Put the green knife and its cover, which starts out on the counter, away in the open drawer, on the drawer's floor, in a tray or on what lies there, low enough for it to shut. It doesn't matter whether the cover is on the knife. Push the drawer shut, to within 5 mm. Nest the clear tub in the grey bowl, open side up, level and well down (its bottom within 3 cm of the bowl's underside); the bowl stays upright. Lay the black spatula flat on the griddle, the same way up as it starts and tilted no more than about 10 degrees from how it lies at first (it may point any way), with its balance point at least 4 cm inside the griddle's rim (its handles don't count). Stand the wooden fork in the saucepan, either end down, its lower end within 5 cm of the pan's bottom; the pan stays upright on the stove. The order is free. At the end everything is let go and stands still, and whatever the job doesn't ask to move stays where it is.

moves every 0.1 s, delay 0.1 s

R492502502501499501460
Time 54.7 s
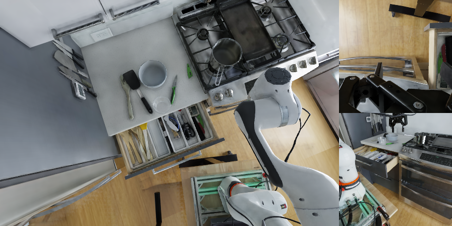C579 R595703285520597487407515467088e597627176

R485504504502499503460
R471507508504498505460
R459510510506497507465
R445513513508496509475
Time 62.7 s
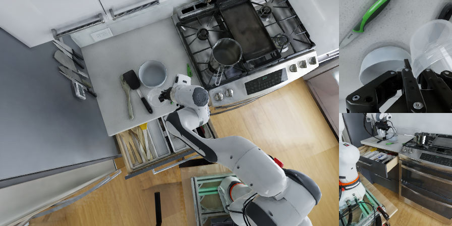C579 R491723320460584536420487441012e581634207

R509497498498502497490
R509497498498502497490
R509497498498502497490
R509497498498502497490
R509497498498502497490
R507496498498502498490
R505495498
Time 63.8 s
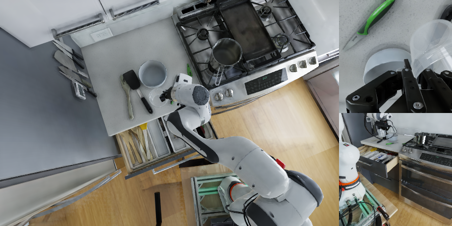C579 R493722320462586535419488443012e581633206

hold
R498499507
R496499514
R492499528
R488502541
R483504557
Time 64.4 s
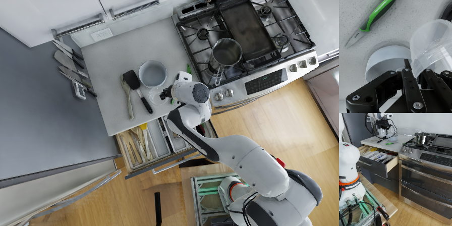C579 R493720324463586535419488443012e580635209

R479506569
R476507579
R473507584
R473510581
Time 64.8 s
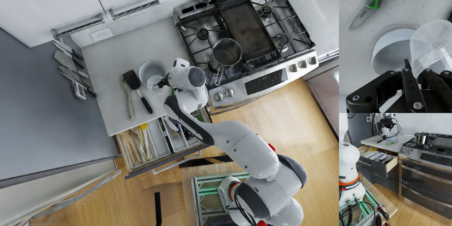C579 R490719342464587535419489443012e576643221

R473512576
R476523563
R478532552
R483543536
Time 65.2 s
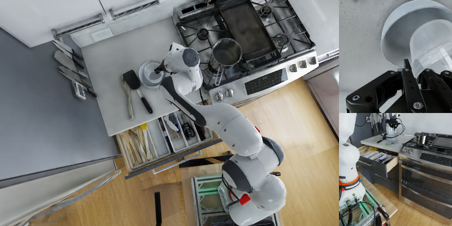C579 R486722357464587534419489443012e571654234

R486549524
R489547515
R489542512502499502490
R490532509503498502490
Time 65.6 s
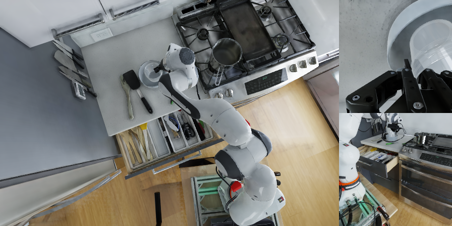C579 R484735363465588533418488444012e568663241

R490525508503498502490
R490515506503498502490
R490509505503498502490
R490505505503498502490
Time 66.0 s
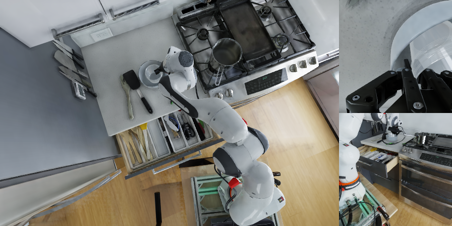C579 R484742364465588533418488445012e567666242

R490504505503498502490
R490504505503498502490
R490504505503498502490
R490505505503498502490
R491505504503498502490
R494504503502498502490
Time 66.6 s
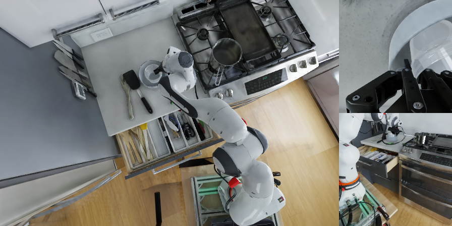C579 R483742364464587534418488444012e567666243

R496503503
R497503502
R498503502
R498503502
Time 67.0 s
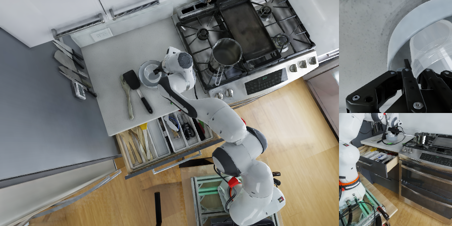C579 R482742365463586534419488443012e566667243

R498503502
R498503502
R498503502
R498503502
R499503501
R500503501
R500503500
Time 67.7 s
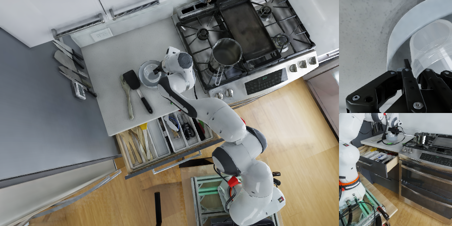C579 R482742365463586535419488442012e566667243

R500503500
R500503500
R500503500
R500503500
R500503500
R500503500
R500503500
R500503499
R500503499
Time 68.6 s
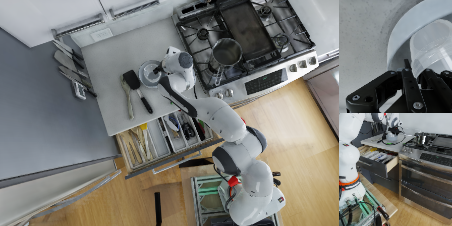C579 R482742365462586534419487442012e567667243

R500502499
R501502499500500499519
R501502499500500499519
R501502499500500499518
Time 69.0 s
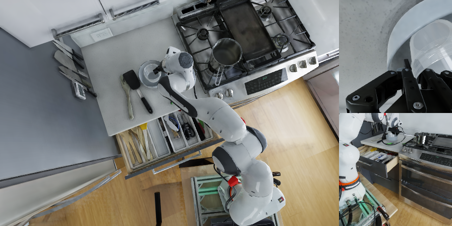C579 R482743365462586534419487442016e566667243

R500500499500500499510
R500496500
R500494500
R500494500
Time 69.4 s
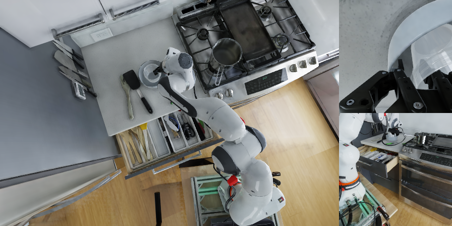C579 R482745365462586534419487442030e566668244

R500494500
R500494500
R500494500
R500494500
R502488497
R503482495
R506471489
R509461484
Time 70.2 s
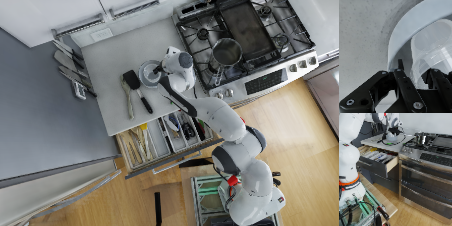C579 R482742366462585535419487442030e567667243

R510459473499501499500
R510463462499501498500
R506477446500502498500
R501488436501504498500
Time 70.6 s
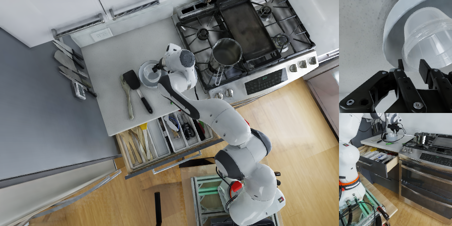C579 R481731363461584537420488441030e568661239

R496498423503505498500
R495503414505506498500
R497504409506507497500
R501503407507507497500
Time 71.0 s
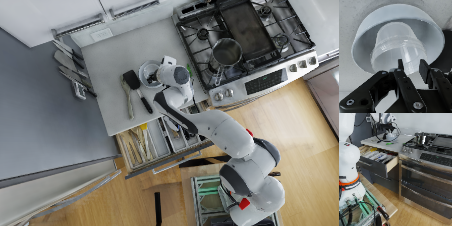C579 R473730343461582542419491442030e568650227

R505501411506507498500
R507500416506507498500
R510499426505507499500
R510499434504507500500
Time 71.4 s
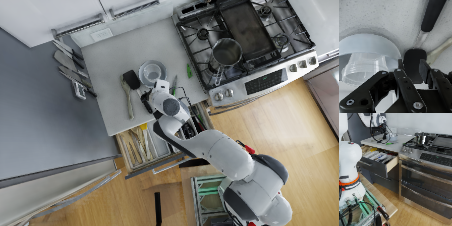C579 R468732323464580549417497444030e567642215

R510499445503506501500
R510498454502505501500
R511498465501504501500
R512497474501504502500
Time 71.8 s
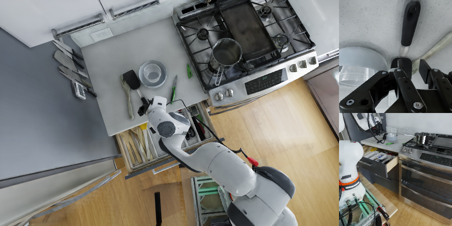C579 R465732308467577554415501447030e567638207

R513497483500504502500
R514497488500503502500
R513497491
R512497492
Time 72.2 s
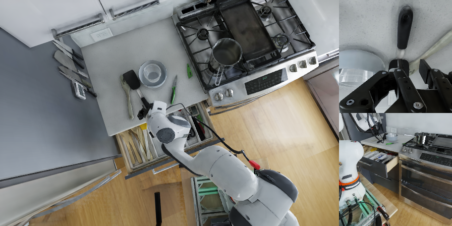C579 R466732304467577555415501448030e568637205

R512497492
R511497492
R511497491
R511497491
R511497492
R512497492
R512497492
R511497492
R511497492
R510503494499502501520
R509510496499502501520
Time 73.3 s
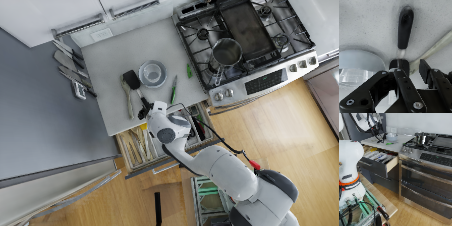C579 R466732304467576555415501448033e568637205

R506523500499502501517
R502534504499502501508
R499542507
R496546510
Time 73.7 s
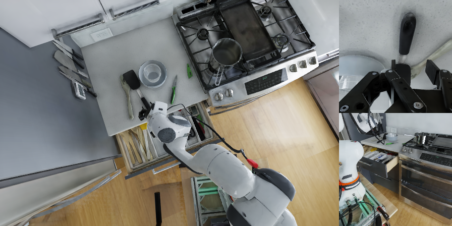C579 R466738305467577555415501448050e566639206

R494540511
R493534512
R494524510
R495517509
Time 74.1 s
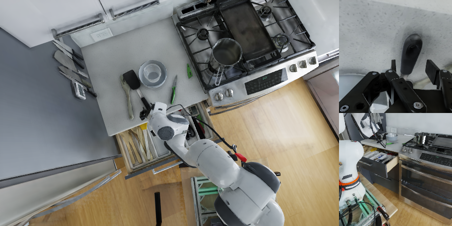C579 R465752307468577554415501448050e558644210

R498509506
R499503504
R501499502
R502497501
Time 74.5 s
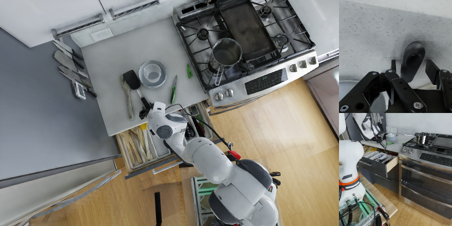C579 R464755309467577555415501448050e556647212

R503497500
R503498500
R503498500
R503498500
R504498500
R504499500
R504499500
R504499500
R503499500
R503499500500503501460
R503499499500502501460
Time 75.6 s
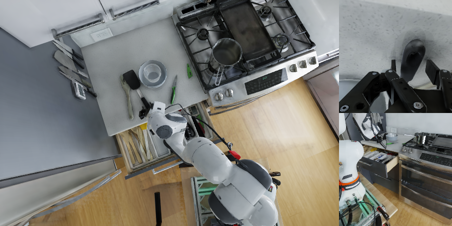C579 R464754309468577555414500449047e555647212

R503499499500502501460
R503499499500501501463
R503500499500501501472
R503500499500501501472
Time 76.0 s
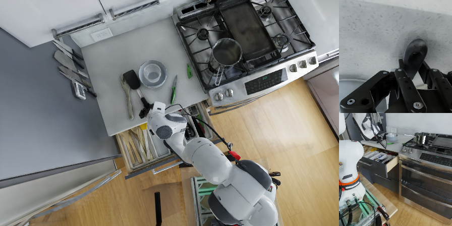C579 R464754309468577555414500449028e555647212

R503500499500501501472
R503500499
R503500499
R503500499
R503500499
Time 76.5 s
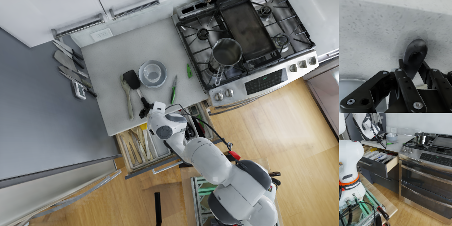C579 R463754309467577556414500449028e555647212

R503492499
R503484498
R502469498
R503455498
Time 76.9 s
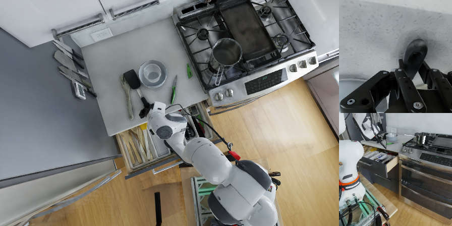C579 R463753309467576556414500449028e556646211

R504442498
R506434498
R507437497
R507443495499500497490
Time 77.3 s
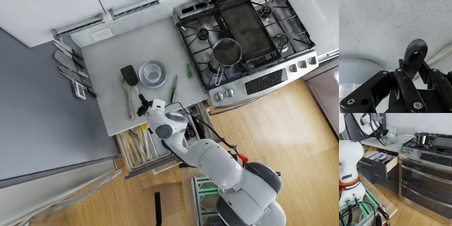C579 R462737310466575557413498450028e562642209

R508456494498499497490
R507466494498499497490
R506479495498499497490
R506488496498499497490
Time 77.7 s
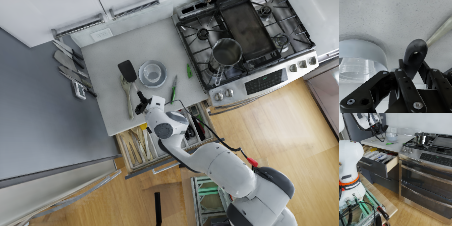C579 R463727310466575557413499451028e567638207

R505493496498499497490
R505495496
R504494497
R504494497
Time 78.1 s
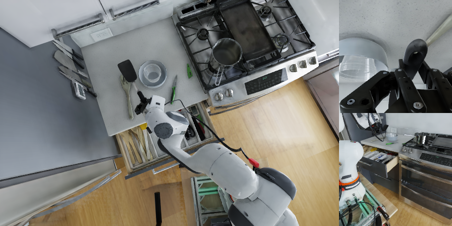C579 R463726310467576557413499451028e568638206

R504494497
R504494497
R504494497
R504493497
R503494498
R502497498
